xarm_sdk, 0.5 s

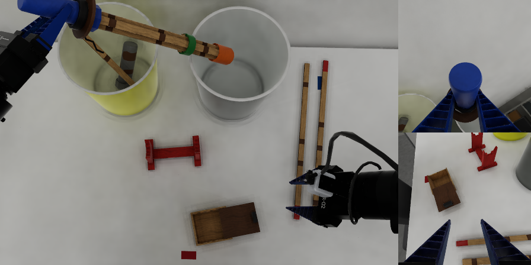R 274 -215 116, 6 73 -68, 98 -19 -12, 55. L 517 196 455, 83 -55 0, -41 -62 67, 35. Camera 183 -17 1034, 24 0 -97, 1 -100 0
right.set_servo_cartesian([274.4, -214.8, 115.8, -170.0, -46.7, 71.8])
right.set_gripper_position(449)
left.set_servo_cartesian([517.5, 195.5, 454.8, 90.1, -47.7, 56.4])
left.set_gripper_position(284)

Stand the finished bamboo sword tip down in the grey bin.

right.set_servo_cartesian([239.8, -177.4, 82.4, -179.6, -50.4, 101.4])
right.set_gripper_position(450)
left.set_servo_cartesian([520.7, 170.0, 446.1, 93.6, -51.1, 53.8])
left.set_gripper_position(168)
